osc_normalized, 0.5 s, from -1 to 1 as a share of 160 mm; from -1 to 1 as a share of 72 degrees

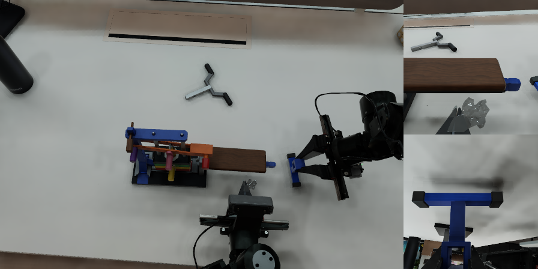R 416 -194 66, -2 67 -74, -98 -15 -11, 21. L 364 -78 61, 99 -1 -16, -1 -100 -3, 0. Camera 149 0 765, 42 2 -91, 5 -100 0

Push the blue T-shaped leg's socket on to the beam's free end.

[-0.007, 0.141, -0.045, -0.004, 0.053, -0.052, 1.00, 0.053, -0.021, -0.147, -0.007, -0.003, -0.002, 1.00]
